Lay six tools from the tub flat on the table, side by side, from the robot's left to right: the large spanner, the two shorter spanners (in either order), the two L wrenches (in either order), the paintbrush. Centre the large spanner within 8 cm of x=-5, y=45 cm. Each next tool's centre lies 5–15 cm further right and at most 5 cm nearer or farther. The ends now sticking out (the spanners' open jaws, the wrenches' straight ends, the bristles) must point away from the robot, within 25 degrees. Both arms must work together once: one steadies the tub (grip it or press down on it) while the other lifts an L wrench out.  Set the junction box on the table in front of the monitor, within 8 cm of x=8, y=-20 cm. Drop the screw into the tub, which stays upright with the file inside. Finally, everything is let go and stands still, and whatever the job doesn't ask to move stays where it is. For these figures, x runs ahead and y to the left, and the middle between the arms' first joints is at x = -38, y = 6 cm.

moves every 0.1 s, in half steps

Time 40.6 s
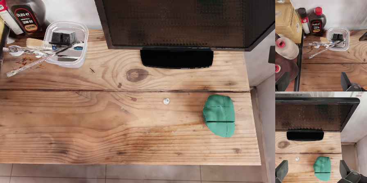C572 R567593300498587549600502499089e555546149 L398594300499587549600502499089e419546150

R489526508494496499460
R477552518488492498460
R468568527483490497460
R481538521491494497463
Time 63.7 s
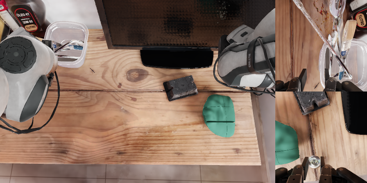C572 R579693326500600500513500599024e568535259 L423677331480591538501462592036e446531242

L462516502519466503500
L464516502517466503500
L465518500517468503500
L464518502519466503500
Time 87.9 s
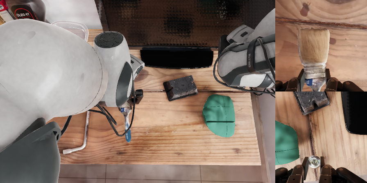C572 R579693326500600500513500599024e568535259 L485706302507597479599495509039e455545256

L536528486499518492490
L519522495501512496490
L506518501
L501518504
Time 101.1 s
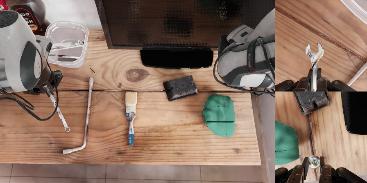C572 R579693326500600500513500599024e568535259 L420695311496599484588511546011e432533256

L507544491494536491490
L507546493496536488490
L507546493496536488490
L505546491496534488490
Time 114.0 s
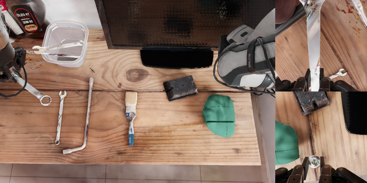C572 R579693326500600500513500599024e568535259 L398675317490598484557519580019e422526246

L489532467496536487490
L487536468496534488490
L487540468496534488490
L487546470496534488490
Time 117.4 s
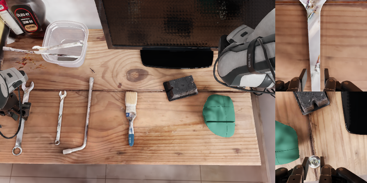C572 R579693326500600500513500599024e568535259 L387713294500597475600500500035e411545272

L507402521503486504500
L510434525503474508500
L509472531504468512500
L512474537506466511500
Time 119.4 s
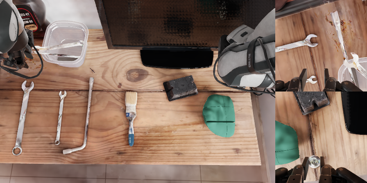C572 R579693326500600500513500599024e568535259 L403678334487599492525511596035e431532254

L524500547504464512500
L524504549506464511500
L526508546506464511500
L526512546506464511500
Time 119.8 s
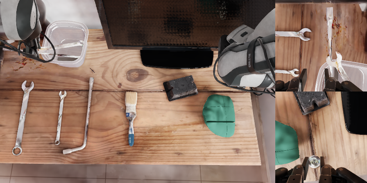C572 R579693326500600500513500599024e568535259 L410679345481598492493507600035e440539259

L526514550506464511500
L528516550506464511500
L525514544506466511500
L521512539504472510500
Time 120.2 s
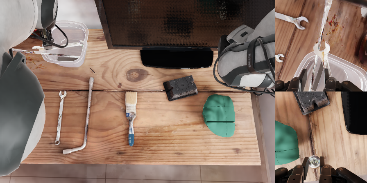C572 R579693326500600500513500599024e568535259 L417682354476597491468501595035e448548264

L515510530503478508500
L505504517501488504500
L504504513503490504500
L506504513503488504500
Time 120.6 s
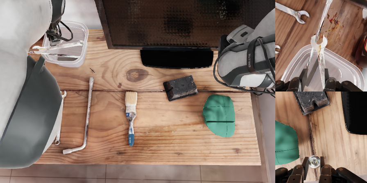C572 R579693326500600500513500599024e568535259 L419683358475596490458498591035e451552266

L507506517501488506500
L506506513501490504500
L504502513503492504500
L504502512503492504500
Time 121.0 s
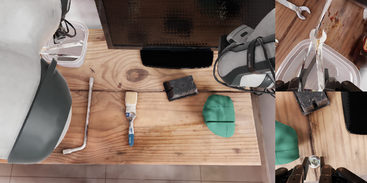C572 R579693326500600500513500599024e568535259 L421684361473596490452496587035e452555268

L504504513501490504500
L504504510501492504500
L497502507
L496500501
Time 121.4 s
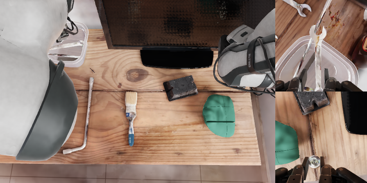C572 R579693326500600500513500599024e568535259 L422684362472595489448495585035e453557268

L496500501
hold
L496500501
L496500501
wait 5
L491530497
L483558495
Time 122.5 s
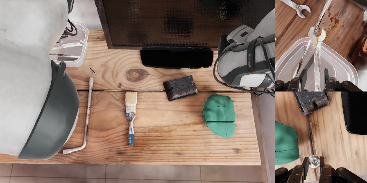C572 R579693326500600500513500599024e568535259 L420688362471595489448494585035e453559269

L483568495
L489550498
L496532499
L496528499
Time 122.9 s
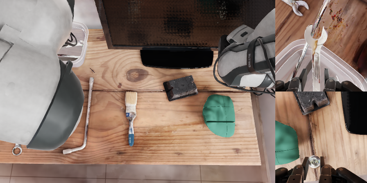C572 R579693326500600500513500599024e568535259 L417698360471595489448494585035e453564272

L494526501
L498516502
L500510502
L502506500
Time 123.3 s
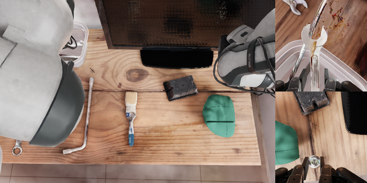C572 R579693326500600500513500599024e568535259 L416701360471595489448494585035e453566274

L502504500
L502502502500500498466
L502500502500500498466
L502500502500500498469
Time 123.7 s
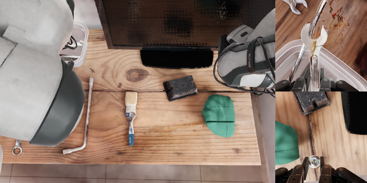C572 R579693326500600500513500599024e568535259 L416701360471595489448494585018e453566274

L502500500500500498480
L502500500500500498485
L502500500500500500485
L502500500500500500485
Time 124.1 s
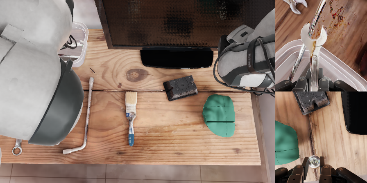C572 R579693326500600500513500599024e568535259 L416701360472595489448495585016e453565274

hold
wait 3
L500478500
L496458499
L492426485
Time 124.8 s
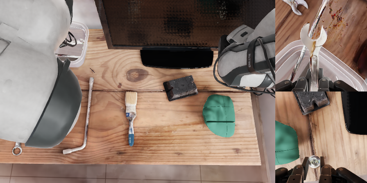C572 R579693326500600500513500599024e568535259 L417696360472596489448495585016e452562272

L487414470
L487408458
L487406456
L486406454
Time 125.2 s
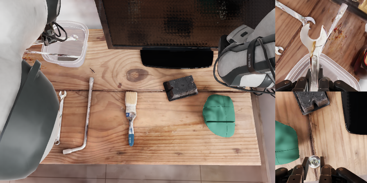C572 R579693326500600500513500599024e568535259 L415677353473596489448495585016e450548262

L486406454
L491444471
L494484491
L494508503
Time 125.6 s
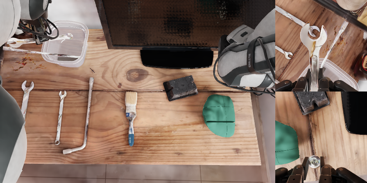C572 R579693326500600500513500599024e568535259 L414667348472595489448495585016e447539255

L496504503
L496496503
L494496499
hold
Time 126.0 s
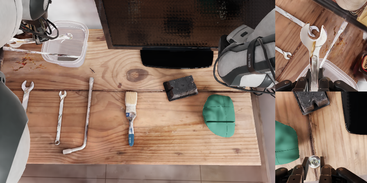C572 R579693326500600500513500599024e568535259 L414667348472595489448494585016e447539255

hold
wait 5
L497506484497516496490
L495514468494532491490
L494518461494536489490
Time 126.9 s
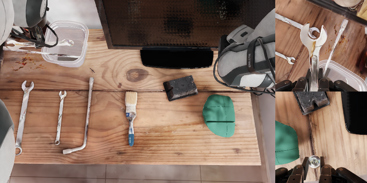C572 R579693326500600500513500599024e568534259 L413669344474596490462499593016e445537253

L492516465494536489490
R469494497502496502490 L496512474495528493490
R441490495504492501490 L496512478497522492490
R422486492504490501490 L497512480497522494490
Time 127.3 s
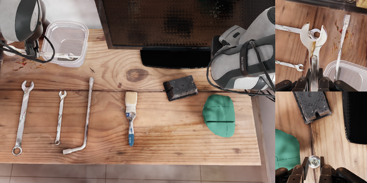C572 R571692326499600501509499600024e566533258 L412671338477597491482505598016e440533251

R450488494502492500490 L498508486499516494490
R457490497502492502490 L498506486497516494490
R449490496504490501490 L497508484497520494490
R428488493504490501490 L496512478497522494490
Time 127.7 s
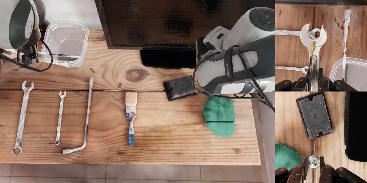C572 R559690325498600503502497600024e562532256 L411673334480598492497508600016e437531250

R450488494504494499490 L497508484499514496490
R455490495504492499490 L498506486497514494490
R446490495504490501490 L497508484495520495490
R426488494504490501490 L496512476497522492490
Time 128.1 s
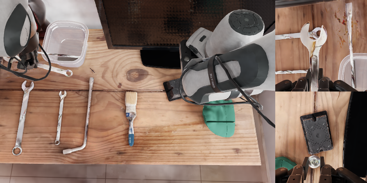C572 R549688324497600505496495600024e558530255 L411674330482598491508510599016e434530249

R451488496502494502490 L498508486499516494490
R457490495502494502490 L498506486499514494490
R448490494502490502490 L498508486495520495490
R428486493504488501490 L496512478495522495490
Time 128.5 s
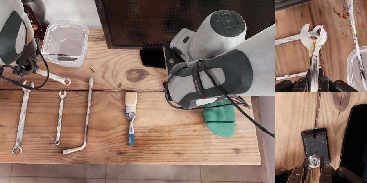C572 R537686324495600507489493599024e555529253 L410676326485598491522512597016e432529248

R450488494504494499490 L496508487499514496490
R457492497504494501490 L498508488499514494490
R447492498504490501490 L497512484497520494490
R426488496504488501490 L495516481497522492490
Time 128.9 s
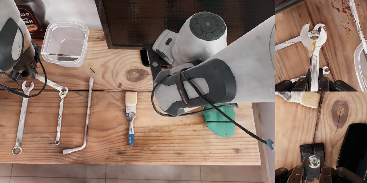C572 R523684323494599509481490598024e551528252 L409678322487599491538514592016e429528248

R449490496502494500490 L498510488499514494490
R458492501502494500490 L500510488497514494490
R448494504504490501490 L500512486497520494490
R425494502504488501490 L497518480497522492490
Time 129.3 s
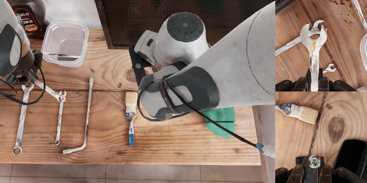C572 R510682323492599511474487596024e547528252 L409681319489599490551514585016e428528248

R449498500502492502490 L496512490499514494490
R459500509502494502490 L498512490497514494490
R448500515504490501490 L500516488497520494490
R425500512504488501490 L497522482495522493490
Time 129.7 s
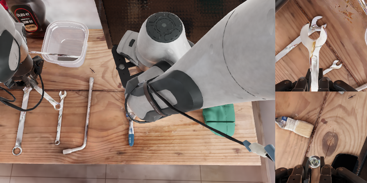C572 R498681324490599513468484593024e544530253 L408684315492599488563514577016e426528249

R451500508502494500490 L496516490497514496490
R462502514502494500490 L499514494497514496490
R451504520504490501490 L498518490497520494490
R426508520504488501490 L493524485497520492490
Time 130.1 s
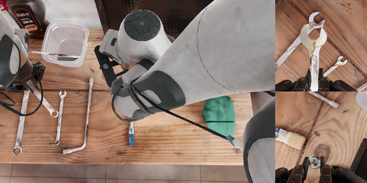C572 R487682327488598514462482591024e540532256 L408687312494599486573514567016e426529251

R452506516502492502490 L494518491499514494490
R458504519502492500490 L501518492499516494490
R451504522504488501490 L500524488497522494490
R429506522504488501490 L495530485495522493490
